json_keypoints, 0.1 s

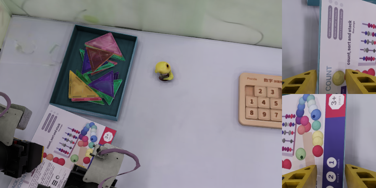R 148 114 66, 54 18 -82, -18 -93 -32, 34. L 187 249 72, 38 -36 -85, -19 -93 31, 35. Camera 56 -2 817, 35 4 -94, 11 -99 0
{"right": {"points": [83.2, 91.9, 164.2, 152.8, 138.6, 74.2, 143.2, 88.5, 56.9]}, "left": {"points": [141.2, 292.6, 174.1, 181.7, 223.6, 80.6, 192.2, 274.4, 63.6]}}

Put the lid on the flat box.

{"right": {"points": [106.4, 94.0, 206.4, 176.1, 149.4, 121.5, 167.4, 100.4, 99.7]}, "left": {"points": [153.4, 282.4, 200.3, 188.7, 206.1, 110.4, 198.0, 255.0, 88.9]}}
